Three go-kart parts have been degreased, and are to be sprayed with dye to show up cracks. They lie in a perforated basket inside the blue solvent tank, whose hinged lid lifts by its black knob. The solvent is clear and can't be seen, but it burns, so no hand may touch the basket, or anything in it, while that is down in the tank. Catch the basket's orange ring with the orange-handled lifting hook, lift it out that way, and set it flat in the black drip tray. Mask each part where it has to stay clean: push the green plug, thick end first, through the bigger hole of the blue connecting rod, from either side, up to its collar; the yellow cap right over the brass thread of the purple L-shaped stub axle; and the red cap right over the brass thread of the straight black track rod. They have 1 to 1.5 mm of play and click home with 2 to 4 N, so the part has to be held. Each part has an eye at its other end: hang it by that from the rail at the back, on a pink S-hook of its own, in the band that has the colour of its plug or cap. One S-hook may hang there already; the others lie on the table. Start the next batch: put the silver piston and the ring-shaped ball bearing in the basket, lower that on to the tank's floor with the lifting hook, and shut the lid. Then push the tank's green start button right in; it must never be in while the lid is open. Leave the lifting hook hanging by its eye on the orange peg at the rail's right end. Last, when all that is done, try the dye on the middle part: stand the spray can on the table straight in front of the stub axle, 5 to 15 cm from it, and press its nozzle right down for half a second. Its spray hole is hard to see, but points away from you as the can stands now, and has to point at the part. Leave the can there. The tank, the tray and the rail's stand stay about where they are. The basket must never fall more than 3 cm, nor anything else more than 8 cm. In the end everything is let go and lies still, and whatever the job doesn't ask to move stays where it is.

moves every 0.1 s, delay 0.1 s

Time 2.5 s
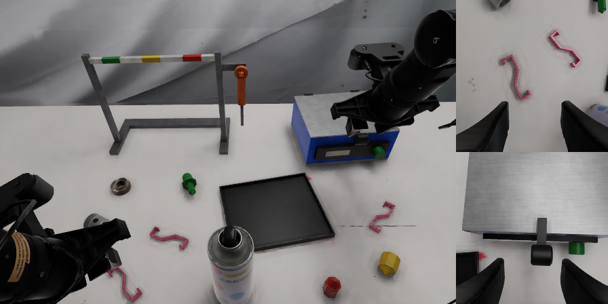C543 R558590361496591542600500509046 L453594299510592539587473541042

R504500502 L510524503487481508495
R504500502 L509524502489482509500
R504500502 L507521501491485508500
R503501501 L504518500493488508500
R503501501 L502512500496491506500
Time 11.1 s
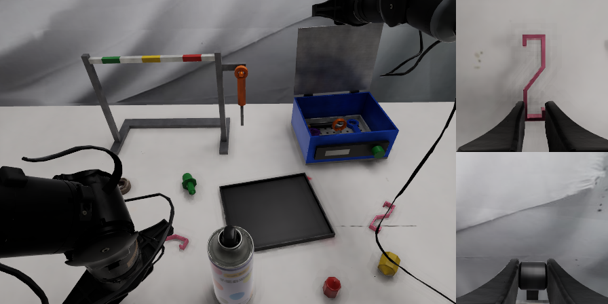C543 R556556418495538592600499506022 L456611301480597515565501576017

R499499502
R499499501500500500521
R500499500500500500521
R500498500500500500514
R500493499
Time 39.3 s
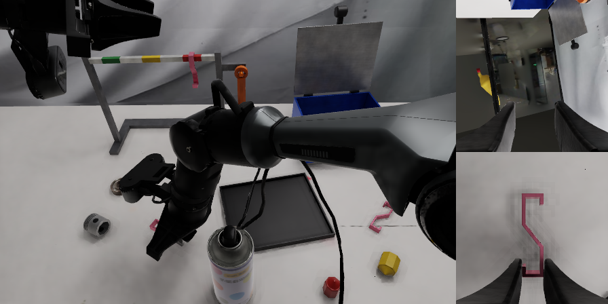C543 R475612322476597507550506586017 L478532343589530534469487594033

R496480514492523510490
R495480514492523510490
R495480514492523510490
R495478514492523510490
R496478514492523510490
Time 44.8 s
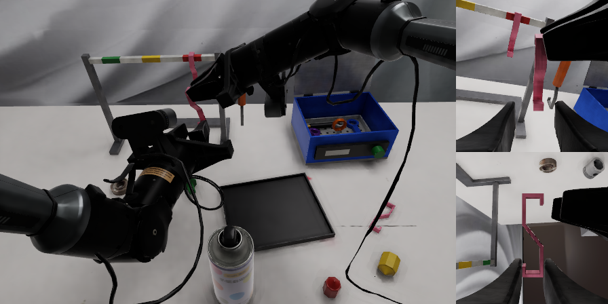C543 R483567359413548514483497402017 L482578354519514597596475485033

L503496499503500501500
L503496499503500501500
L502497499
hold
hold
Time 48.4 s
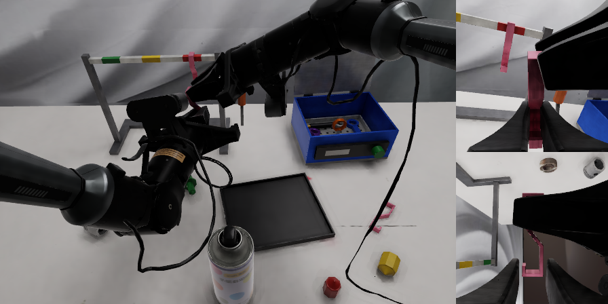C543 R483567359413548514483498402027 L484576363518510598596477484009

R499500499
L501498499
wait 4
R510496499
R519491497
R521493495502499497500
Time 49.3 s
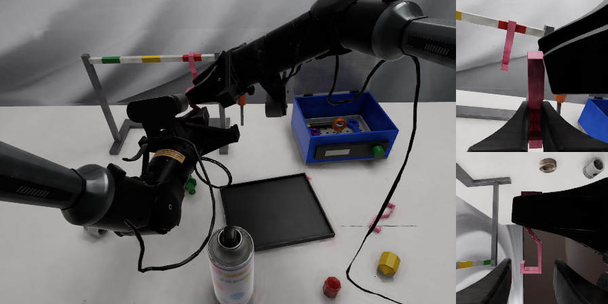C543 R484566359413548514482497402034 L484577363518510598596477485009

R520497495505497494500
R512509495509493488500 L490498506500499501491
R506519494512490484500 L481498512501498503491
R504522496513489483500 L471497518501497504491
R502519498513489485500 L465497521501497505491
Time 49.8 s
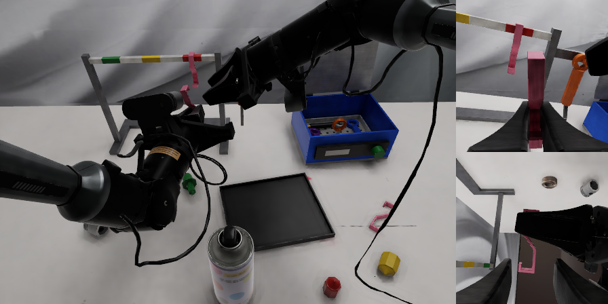C543 R490568358419557514489509401034 L479576366516510598597479487009

R502517499512490486500 L466497521501498506491
R503518500511491487500 L466497521501498506491
R503518501511491487500 L467497522501498506491
R503517501511491487500 L466497523501498506491
R503516502511491487500 L466495524502498507491
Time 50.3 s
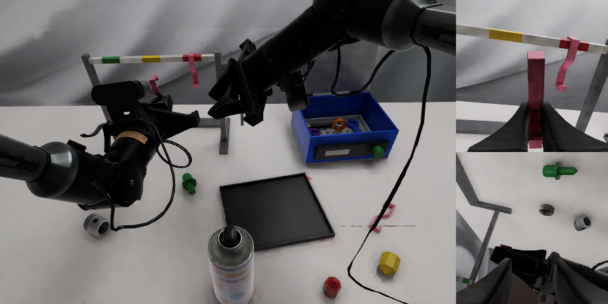C543 R491573357427567513502522403034 L465576374510510599598485491009

R504515503511491487500 L466495525502498507491
R505515505511491487500 L466496525502498507491
R505515505512491486500 L465499525501498507491
R505514506512490486500 L465499525501498507491
R505513506512491487500 L468499524501498506491
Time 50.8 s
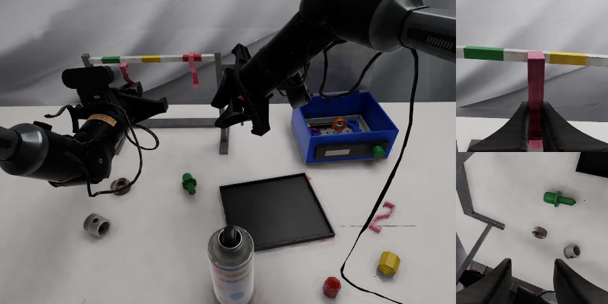C543 R493578357436576515518533407034 L449573383505508600600493495009

R506513508513490486500 L472499521501498506491
R507513509515488484500 L476500519501499505491
R508513511516487482500 L485501513500500504491
R508512512517487481500 L494502508
R508510513516487481500 L499502504
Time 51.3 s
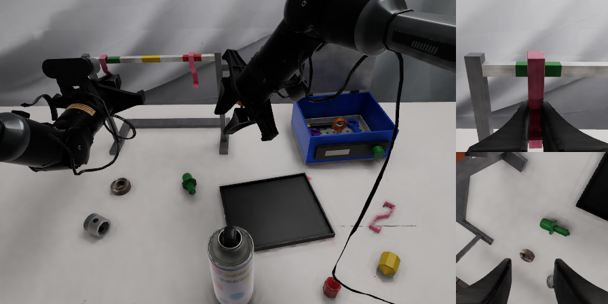C543 R496582359451585520540542419034 L437573390502507600600499498009

R509508514516486481500 L502501503
R509506515516486481500 L502501503
R509505515516486481500 L501501503
R508504515516486481500 L501501502
R508502515516486481500
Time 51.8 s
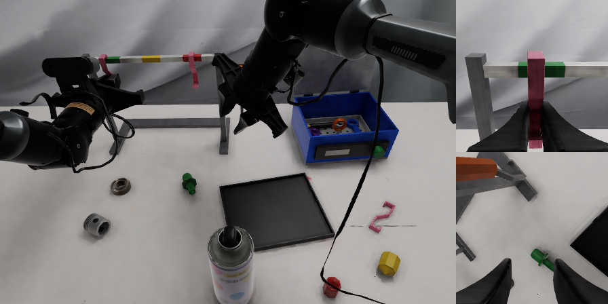C543 R499585363467590529564544437034 L438573391502507600600500498010

R507499517516485481500
R506497517516485481500
R506495518516486481500
R506495517516486481500
R504492518516486481500
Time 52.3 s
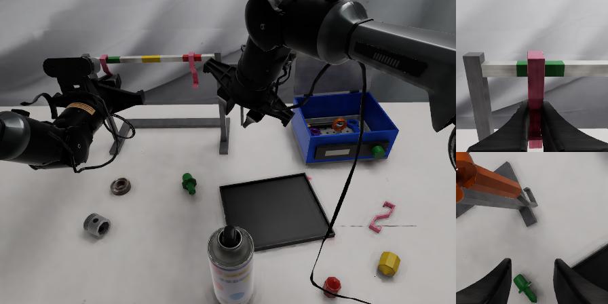C543 R502584368482589541583536458034 L438573391503507600600500497010

R503491519516486480500
R503489518516486480500
R502488518515486480500
R501485518515486480500
R500484518515486480500
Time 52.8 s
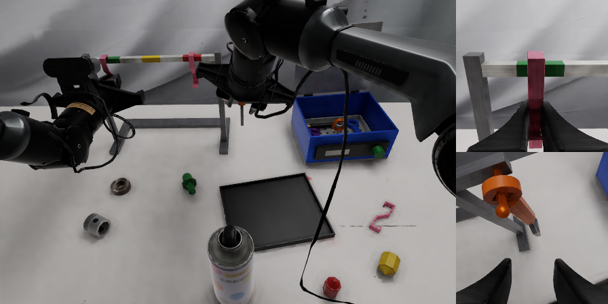C543 R503581372494584553595521477034 L438573391503507600600500497010

R500484517515487480500
R499485517514488481500
R498489513511491487500
R498495512507494492500
R499500511504496496500
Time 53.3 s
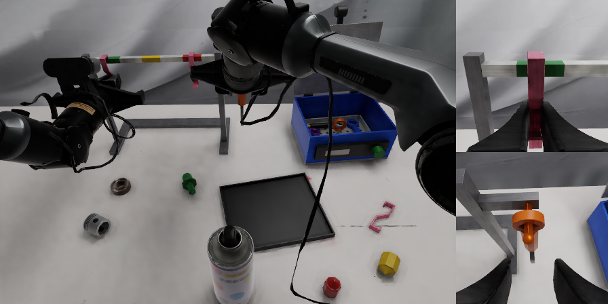C543 R503576377503576565600503492034 L438573391503507600600500497010

R500504511503498497500
R500504512503498497500
R501503513503499498500
R502501512503499498500
R502499510503499498500
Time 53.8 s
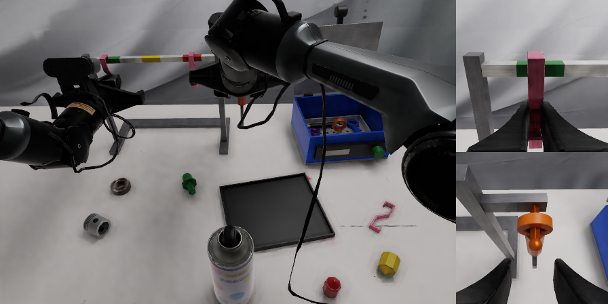C543 R503579379503576565600501494034 L438573391503507600600500497010

R501497508503498498500
R500497507503498498500
R501497507503498498500
R501497507503498499500
R501497505503499499500
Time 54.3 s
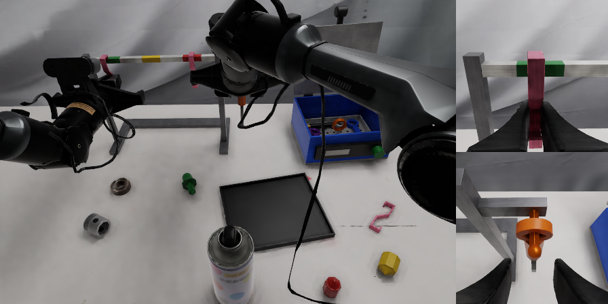C543 R503579380503575566600501494034 L438573391503507600600500497010

R501498503
hold
hold
hold
hold
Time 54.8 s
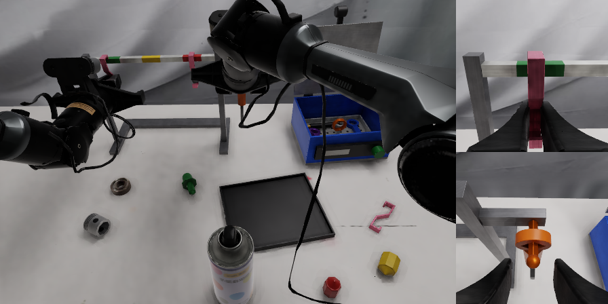C543 R503578382503574568600500495034 L438573391503507600600500497010

hold
hold
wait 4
R500505504 L504500503499500500491
R499510508 L507500506498500500491
R499513510 L505499509
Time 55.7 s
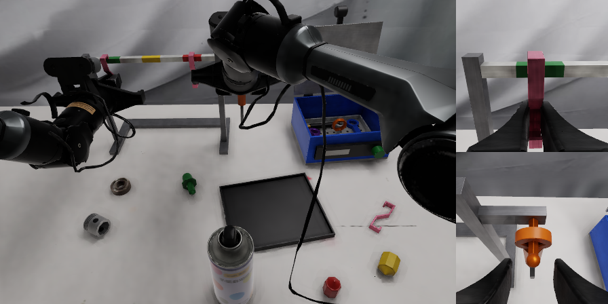C543 R503580382503574567600500496034 L438573392503508600600500497010

R500512512500499500500 L503500510
R501508512 L501501510
R501505511 L500502509
R499504508 L500501507
R498502504 L499501504
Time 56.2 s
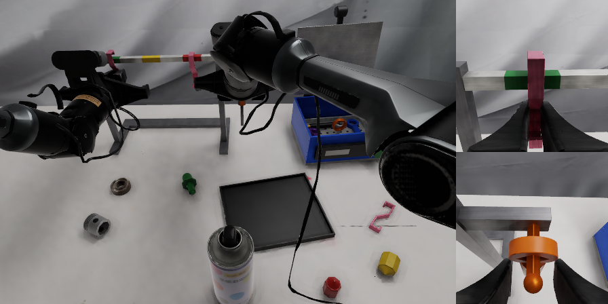C543 R504584385503574567600499496034 L440573395503509600600500497010

R498500502
R498499501 L499503500
R499498501 L500506500
R498498501500500501474 L500509500
R499499501500500501474 L500511500
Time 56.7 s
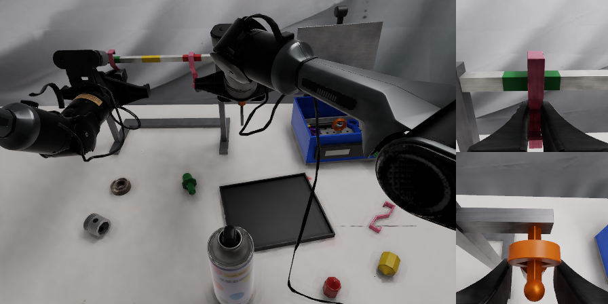C543 R503585386503574568600500496022 L440573396503509600600500497010

R500499501500500501487 L500509500
R500500500499500500493 L500506500
R500500500500500500493 L500505499
R501500500500500500493 L500504499
L500504499
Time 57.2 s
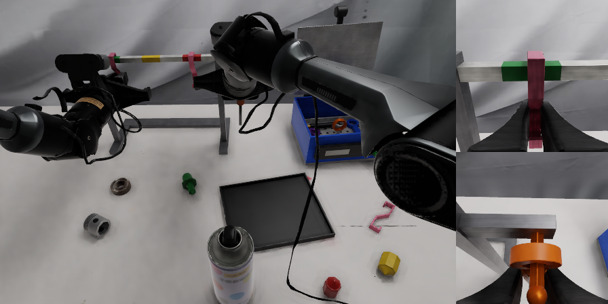C543 R503585387502574568600500496015 L440575396503509600600501497010

L500504499
L500504499
L500504499
L500503499
L500503499
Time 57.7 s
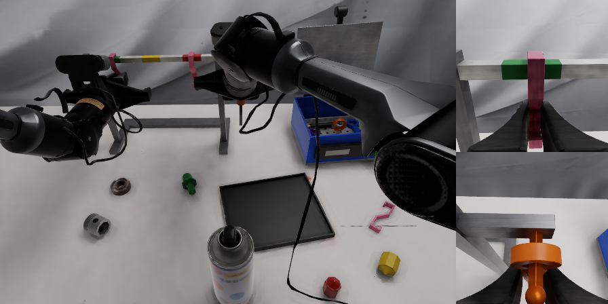C543 R503585387502574568600500496015 L440575396503509600600500497010

hold
hold
R499499498 L500501499499500500517
R498498497 L500501499500500500517
R498497496 L500501500500500500512
R499496496
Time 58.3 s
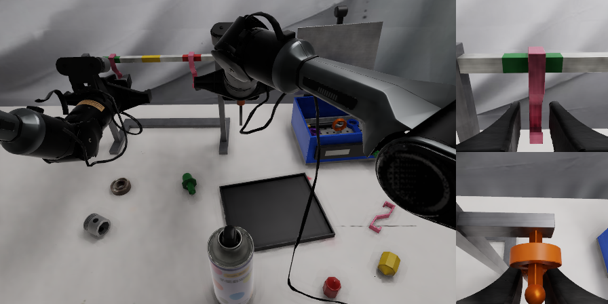C543 R503585386502574567600500497015 L440576396503510600600500497024

R500496497 L501496494
R499496498 L501496488
R499496498 L500495485
R499496498 L500490489
R499496498 L500488491
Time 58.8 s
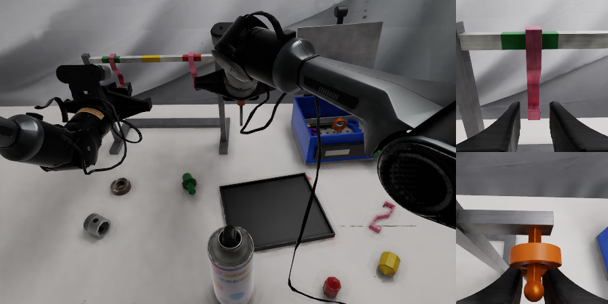C543 R503585386502574567600500497015 L440579392503512599600501497025

R499496498 L500488492
R499496499 L500489491
R499497500 L500489491
R499497500 L500489491
R499497501 L500489493
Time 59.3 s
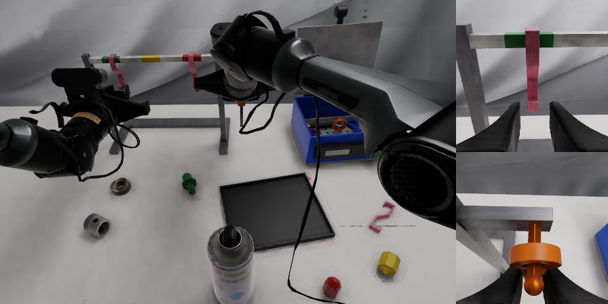C543 R503584385503574567600500496015 L440578389503512599600501497025

R499497501 L500489496
R499498501 L500489498
L500490499
L500490500
L500490500
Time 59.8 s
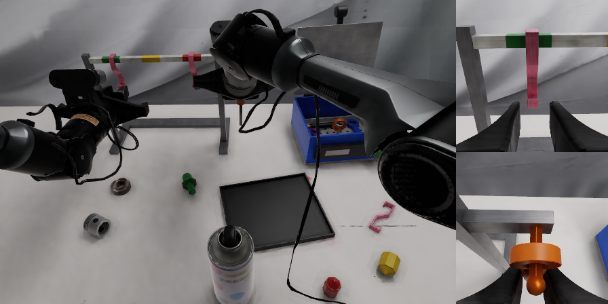C543 R503584385502574567600500496015 L440578387503511599600501497025

L500490500
L500492500
L500495500
L500498500
hold
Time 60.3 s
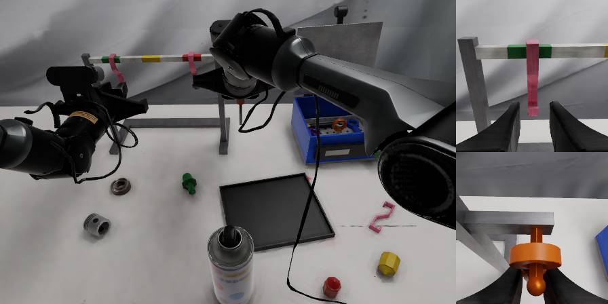C543 R503583385502574567600500496015 L440575387503509600600501497025

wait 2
R500501497
R500501494
R500501494
R499501493
R499500493
R499500494
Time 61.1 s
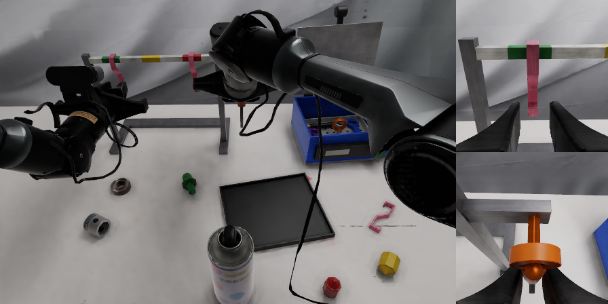C543 R503584383503574567600499496015 L440575387503509600600500497025

R499500496
hold
hold
hold
R499500493
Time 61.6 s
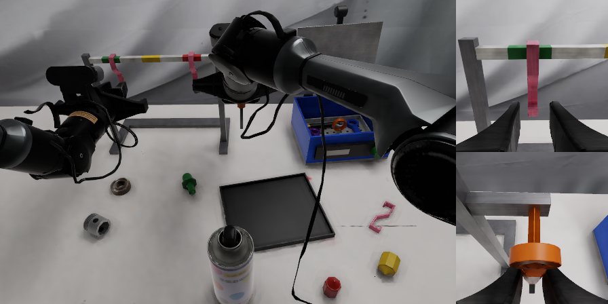C543 R503584382503574567600500496015 L440575387503509600600500497025

R498500487
R498501482
R498500480
R512499487
R525497494500499500490
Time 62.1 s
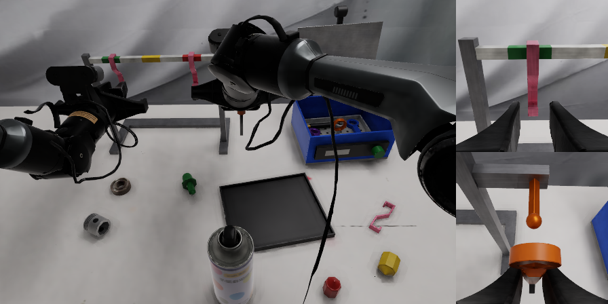C543 R503584376503574567600499496015 L440575387503509600600500497025

R537496500
R545496504500498500490
R547496505
R531498504
R530499503500498500490
